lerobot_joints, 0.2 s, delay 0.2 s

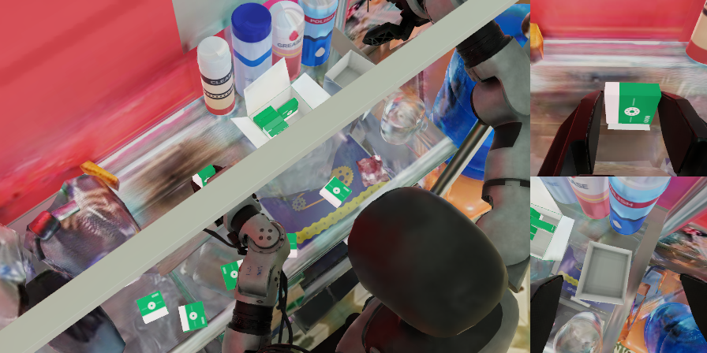R joints -102 -67 46 40 8 71 83, 374 -275 194, 49 20 -85, 39 -92 1, 82. L joints -40 24 -34 -13 -47 29 55, 380 62 43, 95 1 -30, 1 -100 -1, 38. Camera 15 222 959, 31 -24 -92, -61 -79 0
{"right_j1.pos": -101.6, "right_j2.pos": -66.8, "right_j3.pos": 46.4, "right_j4.pos": 39.6, "right_j5.pos": 8.0, "right_j6.pos": 70.6, "right_j7.pos": 83.1, "right_grip.pos": 100, "left_j1.pos": -39.9, "left_j2.pos": 23.5, "left_j3.pos": -33.9, "left_j4.pos": -13.2, "left_j5.pos": -47.2, "left_j6.pos": 28.7, "left_j7.pos": 55.3, "left_grip.pos": 46}

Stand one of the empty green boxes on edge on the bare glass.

{"right_j1.pos": -101.6, "right_j2.pos": -66.8, "right_j3.pos": 46.4, "right_j4.pos": 39.6, "right_j5.pos": 8.0, "right_j6.pos": 70.6, "right_j7.pos": 83.1, "right_grip.pos": 100, "left_j1.pos": -39.0, "left_j2.pos": 23.4, "left_j3.pos": -34.7, "left_j4.pos": -11.2, "left_j5.pos": -45.8, "left_j6.pos": 26.5, "left_j7.pos": 53.5, "left_grip.pos": 39}
